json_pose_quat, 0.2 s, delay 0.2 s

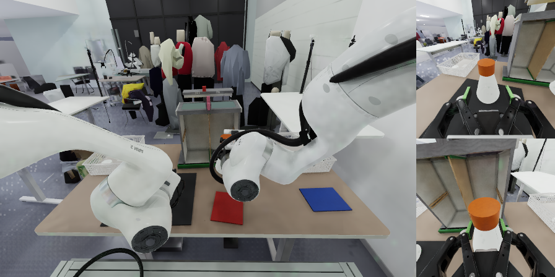R 546 -90 148, 97 6 -22, 6 -100 0, 61. L 417 189 135, 93 30 -23, 30 -95 0, 81. Camera -102 -43 547, 88 4 -47, 3 -100 -4
{"right": {"position": [0.546, -0.090, 0.148], "rotation": [0.017, -0.782, -0.024, -0.622], "gripper": 0.061}, "left": {"position": [0.417, 0.189, 0.135], "rotation": [0.097, -0.774, -0.118, -0.615], "gripper": 0.081}}

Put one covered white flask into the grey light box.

{"right": {"position": [0.549, -0.083, 0.147], "rotation": [0.016, -0.783, -0.021, -0.621], "gripper": 0.022}, "left": {"position": [0.418, 0.189, 0.135]}}
